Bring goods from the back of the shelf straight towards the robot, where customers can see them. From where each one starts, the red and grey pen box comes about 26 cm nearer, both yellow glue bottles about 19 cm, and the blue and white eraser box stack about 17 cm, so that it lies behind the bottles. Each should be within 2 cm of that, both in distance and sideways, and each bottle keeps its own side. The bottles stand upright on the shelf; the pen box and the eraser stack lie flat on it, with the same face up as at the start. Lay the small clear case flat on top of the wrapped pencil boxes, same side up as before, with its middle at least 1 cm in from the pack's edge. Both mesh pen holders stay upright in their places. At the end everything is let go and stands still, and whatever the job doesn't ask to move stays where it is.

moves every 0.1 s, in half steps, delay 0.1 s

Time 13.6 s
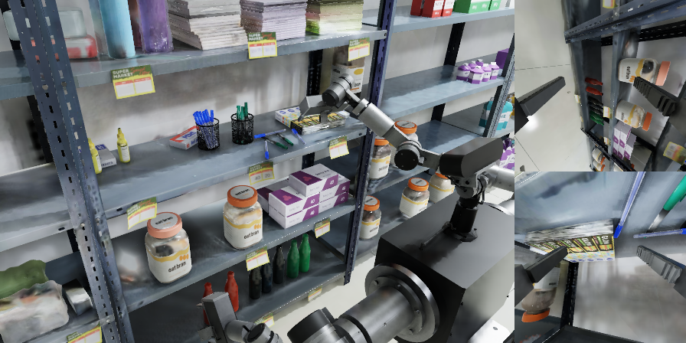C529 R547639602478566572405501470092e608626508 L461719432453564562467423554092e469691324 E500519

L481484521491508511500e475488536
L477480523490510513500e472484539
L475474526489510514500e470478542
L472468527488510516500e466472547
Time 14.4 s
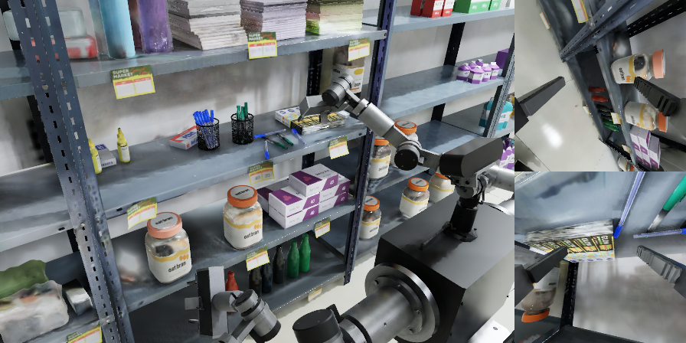C529 R547639602478566572405501470092e607626508 L450708441448564557492431572092e457680340 E500519

L455432516484508521500e470436542
L456428509481508521500e474430538
L458424503480506520500e477426533
L458416498481504521500e481422528
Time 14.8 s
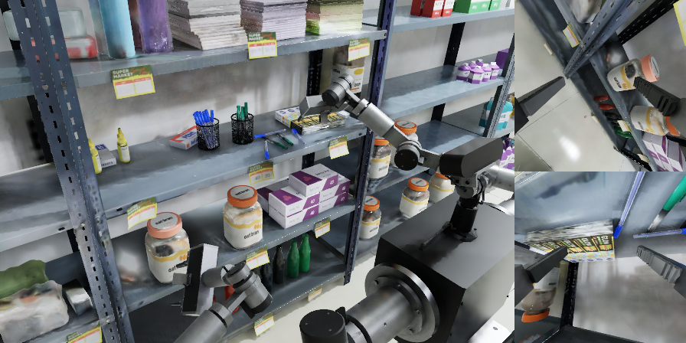C529 R547639602478566572405501470092e607626508 L441694444442563551507442581092e451666348 E500519

L459410491483504519500e487420520
L462410484481502518500e492418514
L466406479482500517500e496416509
L472404474483500515500e500418503
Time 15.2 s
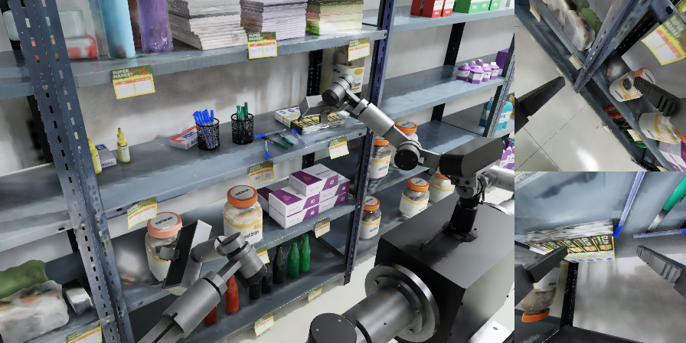C529 R547639602478566572405501470092e607626508 L432676441434562543517457589092e448649352 E500519

L477406467483500515500e505422496
L482410464483500512500e510426490
L488414460486500509500e512432484
L493416460488500509500e515436481
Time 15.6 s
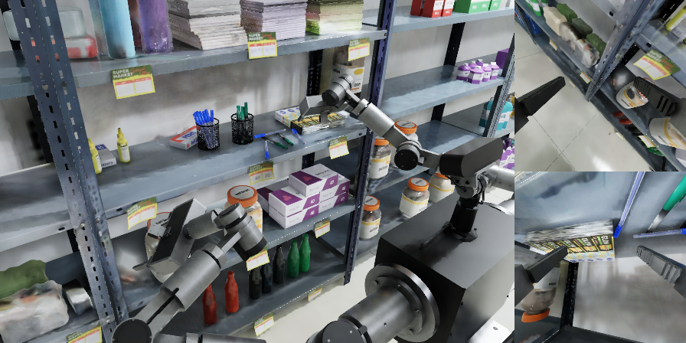C529 R547639602478566572405501470092e607626508 L428657434428560535521471593092e449633352 E500519

L496422459491498508500e516442479
L499434459491498506500e517450478
L502442461492500504500e517456478
L505448464493500502500e516464479
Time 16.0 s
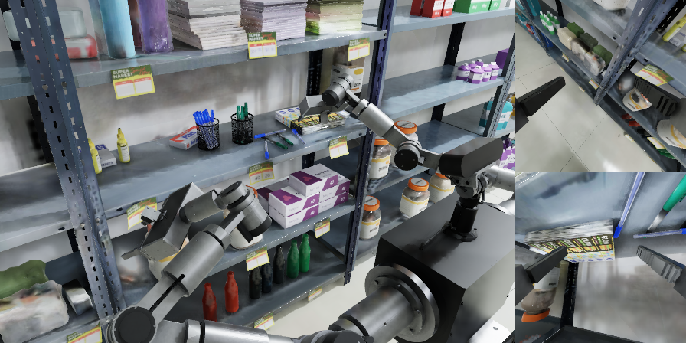C529 R547639602478566572405501470092e607626508 L427642425425559529521480596092e453621348 E500519

L506458469495500504500e515470484
L505466476496500502500e513476487
L503476482e510482490
L503488490e505492494
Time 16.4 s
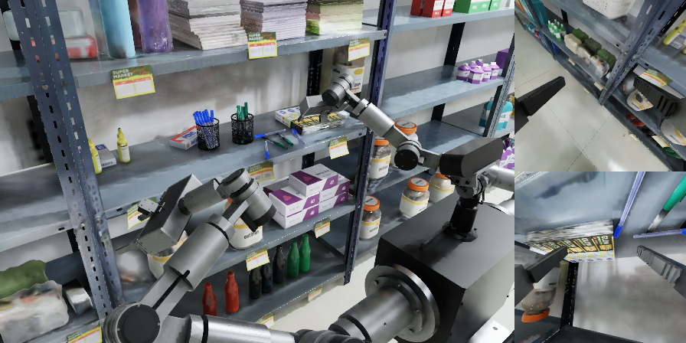C529 R547639602478566572405501470092e607626508 L428634419424559527521484596092e455615344 E500519

L501496496e503496500
hold
hold
hold
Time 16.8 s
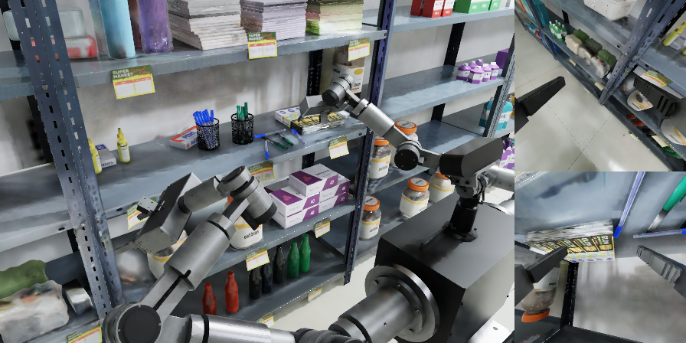C529 R547639602478566572405501470092e607626508 L428632418424559526521484596092e456614343 E500519

hold
B505500499
B510500498
B515499497
B518499496
B518499496
B518499495
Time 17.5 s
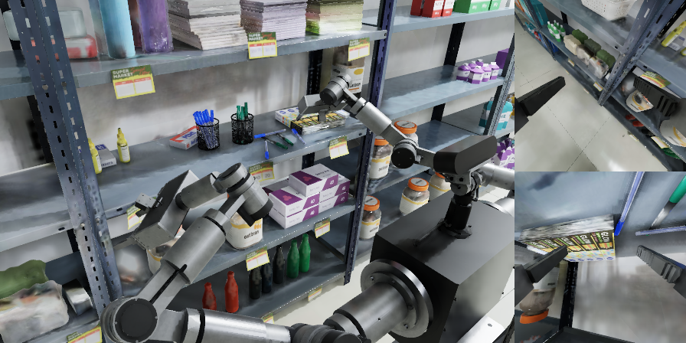C529 R546639605479566572404501470092e606626510 L426632421424559527522484596092e454614347 E500519

B518499495
B518499495
B518499495
B518499496
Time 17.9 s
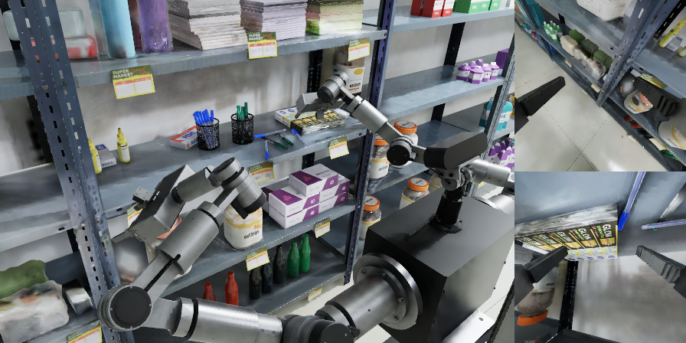C529 R545639610479566572404501471092e604626515 L424632427424559527523484596092e450614352 E500519

B519498496
B519498496
B519498495
B518499495
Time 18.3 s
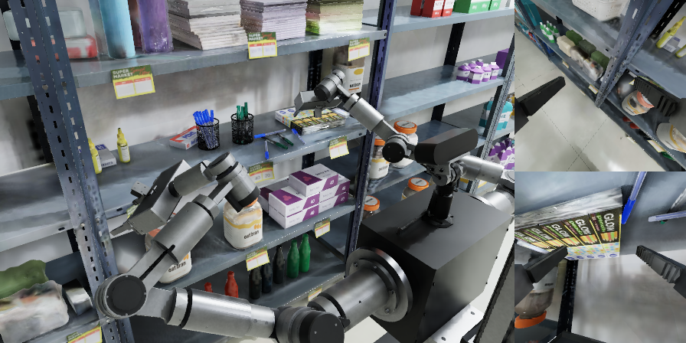C529 R544639615480566572404501472092e602626519 L421632433425559528523484596092e447614358 E500519

B518499495
B518499495
B518499496
B518499496
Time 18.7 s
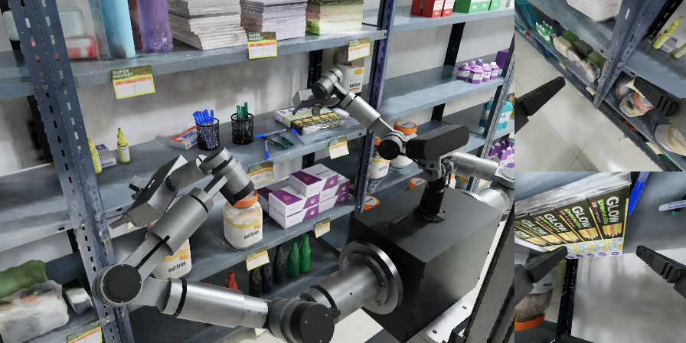C529 R543639620481566572404501473092e600626523 L418632439425559529524484596092e443614364 E500519

B518499496
B518498495
B519498495
B519498495
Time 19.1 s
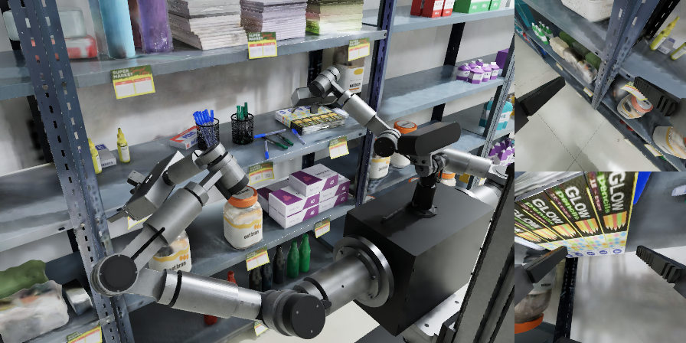C529 R542639625481566572403501474092e599626528 L416632445425559529525484595092e440614370 E500519

B519499495
B518499495
B518499495
B518499496
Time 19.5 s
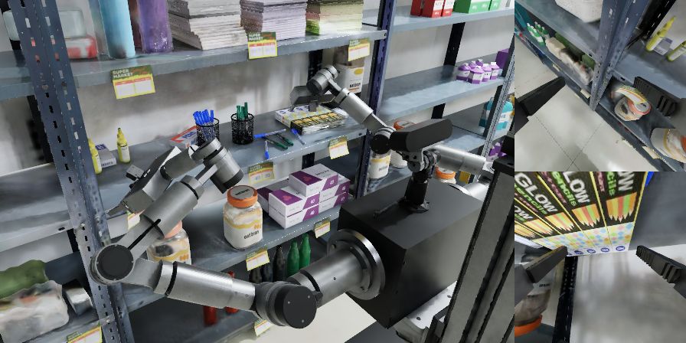C529 R541639630482566573403501475092e597626532 L413632452426559530526484595092e437614376 E500519

B518499496
B518499496
B518498495
B518498495
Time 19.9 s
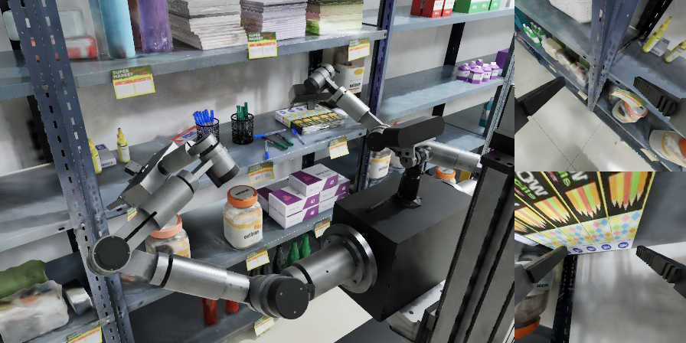C529 R540639634483566573403501476092e595626536 L411632457426559531527484595092e434614381 E500519

B519498495
B519499495
B519499496
B518499496
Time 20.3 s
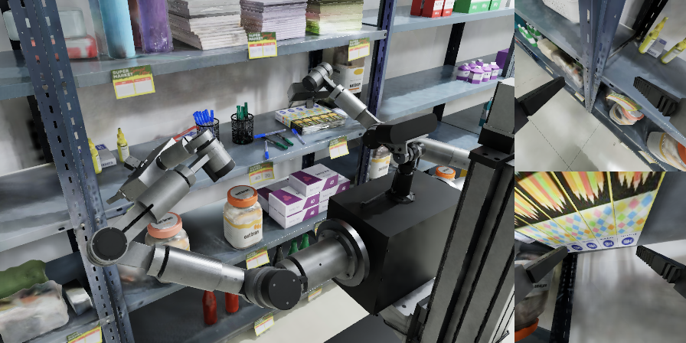C529 R540639639483566573403501477092e594626541 L409632464426559532528484595092e431614387 E500519

B518499496
B518499495
B518499495
B518499495
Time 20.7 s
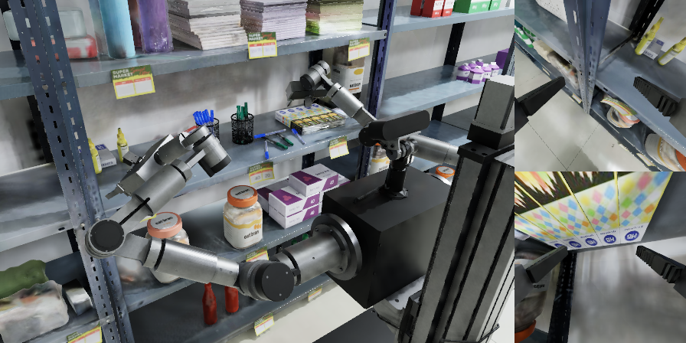C529 R539639644484566573403501478092e592626545 L406632470426559532529484594092e428614393 E500519

B518498495
B518498495
B519498496
B519499496
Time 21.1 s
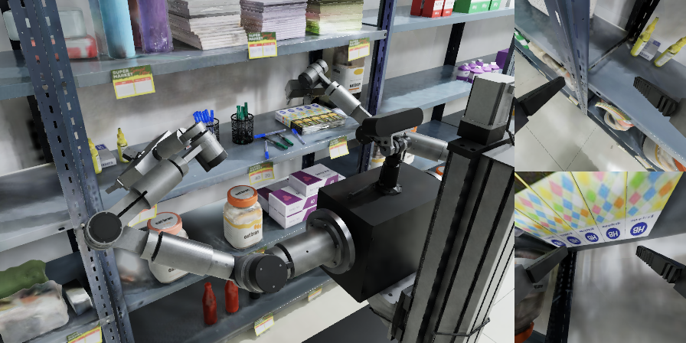C529 R538639649485566573402501479092e591626549 L404632476427559533530484594092e425614399 E500519

B519499495
B518499495
B518499495
B518499495
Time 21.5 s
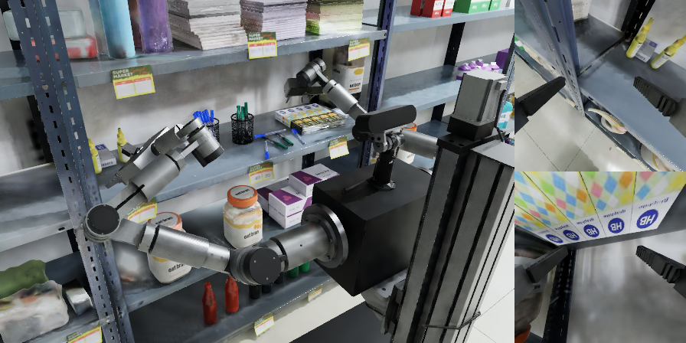C529 R538639654485566573402501480092e589626554 L402632482427559534531484594092e422614405 E500519

B518499495
B518499496
B519499496
B519499496
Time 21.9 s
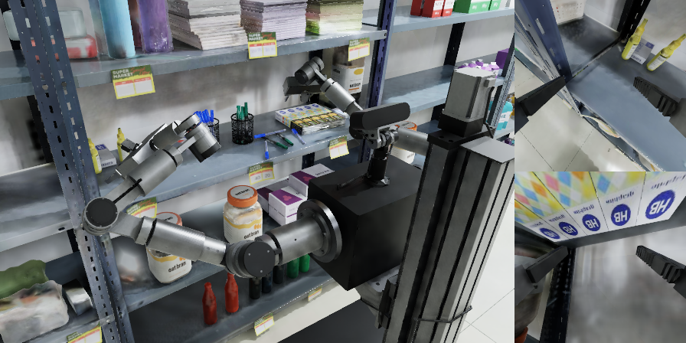C529 R537639659486566574402501480092e588626558 L400632488427559534531484594092e419614411 E500519

B519498495
B518498495
B518498495
B518499495
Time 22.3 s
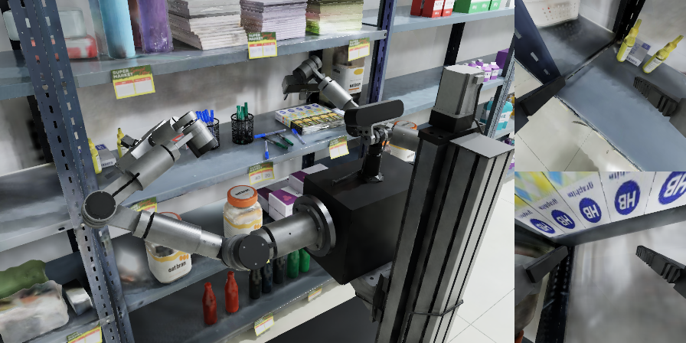C529 R537639664487566574402501481092e586626563 L398632494428559535532484593092e416614417 E500519

B518499496
B518499496
B518499496
B518499495
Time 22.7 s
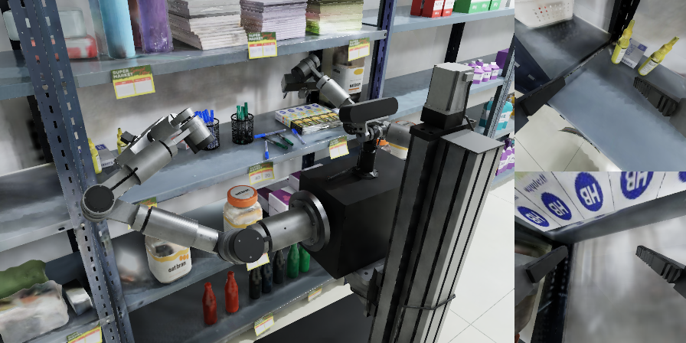C529 R536639669487566574402501482092e585626567 L396632500428559536533484593092e414614423 E500519

B518499495
B519499495
B519499495
B519499495
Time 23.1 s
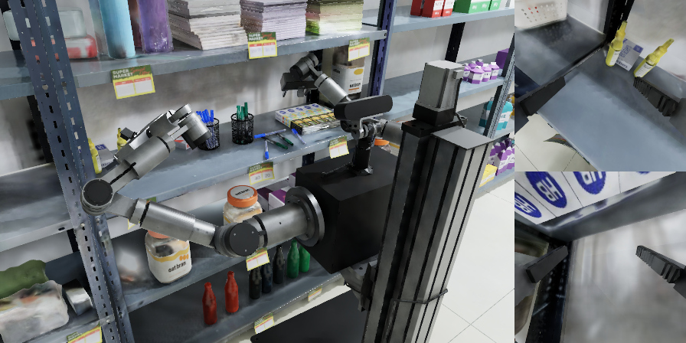C529 R536639673488566574401501483092e583626571 L394632507428559536534484593092e411614429 E500519

B518498496
B518498496
B518498495
B518499495
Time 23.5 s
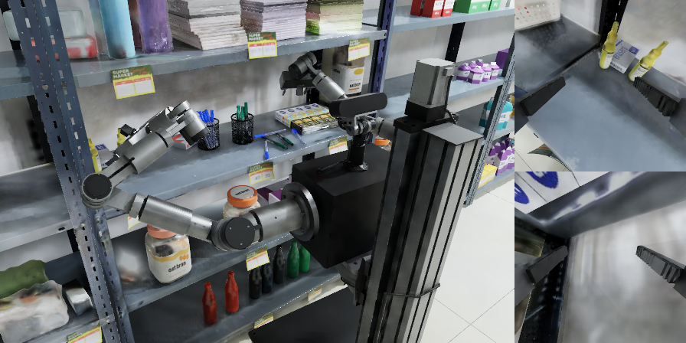C529 R536639678489566574401501484092e582626576 L392632513429559537535484592092e408614435 E500519

B518499495
B518499496
B518499496
B519499496
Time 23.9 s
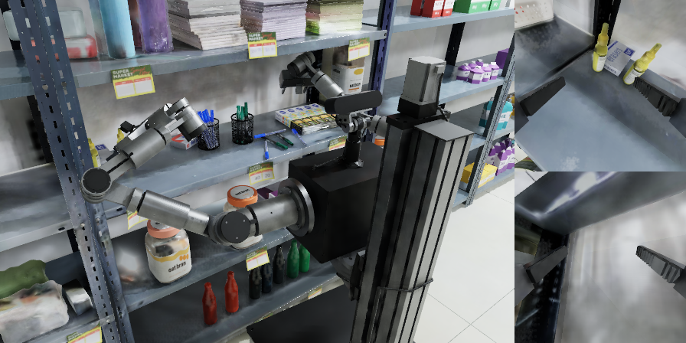C529 R535639683490566574401501485092e581626580 L390632519429559538536484592092e406614441 E500519

B514499497
B509499498
hold
hold
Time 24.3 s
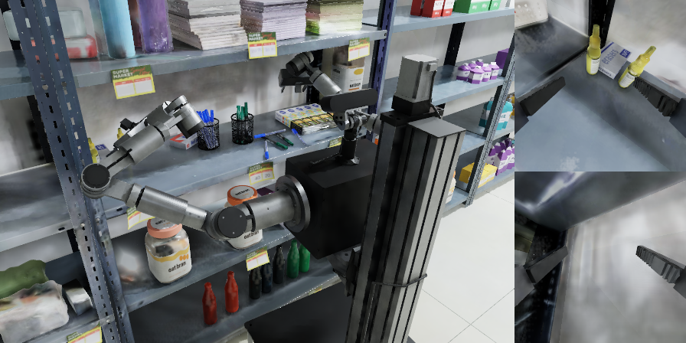C529 R535639687490566574401501486092e580626584 L389632524429559538536484592092e404614446 E500519

hold
hold
R509502500498502499500e503498504
R536508501492500498500e510502515
R565512501486498497500e520512527
